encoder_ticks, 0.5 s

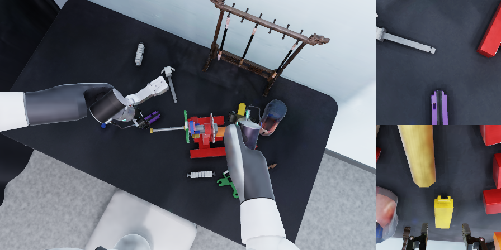R joints 79 20 -105 -46 -71 -38 15, 651 -136 55, 48 13 -87, -28 96 -1, 49. L joints -86 41 108 -88 -118 49 29, 474 168 74, 23 -13 -97, -47 -88 1, 39. Camera 321 -96 1029, 21 11 -97, 48 -88 0
2951,2273,848,1520,1244,1621,2220,49,1072,2513,3272,1041,710,2602,2376,39

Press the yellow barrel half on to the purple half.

2935,2249,841,1571,1228,1630,2182,49,1070,2513,3276,1041,709,2600,2376,41
